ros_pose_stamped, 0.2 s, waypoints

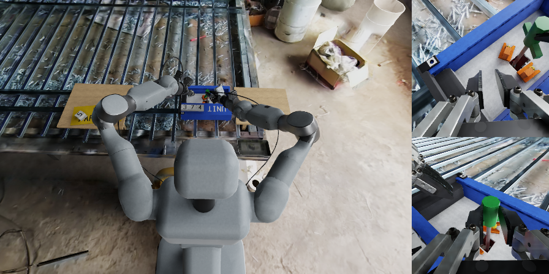R 735 -16 176, 71 59 -39, 64 -77 0, 22. L 734 79 161, 51 -35 -78, -56 -83 0, 17. Camera -197 8 1206, 51 -1 -86, 2 -100 3
right_pose: {position: {x: 0.7348, y: -0.0157, z: 0.1757}, orientation: {x: -0.783, y: -0.284, z: -0.521, w: 0.188}}
right_gripper: {position: 0.0224}
left_pose: {position: {x: 0.7343, y: 0.0790, z: 0.1611}, orientation: {x: 0.903, y: -0.276, z: 0.314, w: 0.096}}
left_gripper: {position: 0.0171}

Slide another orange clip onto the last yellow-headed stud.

right_pose: {position: {x: 0.7306, y: -0.0140, z: 0.1738}, orientation: {x: -0.797, y: -0.242, z: -0.530, w: 0.160}}
right_gripper: {position: 0.0000}
left_pose: {position: {x: 0.7343, y: 0.0788, z: 0.1611}, orientation: {x: 0.904, y: -0.276, z: 0.314, w: 0.096}}
left_gripper: {position: 0.0167}
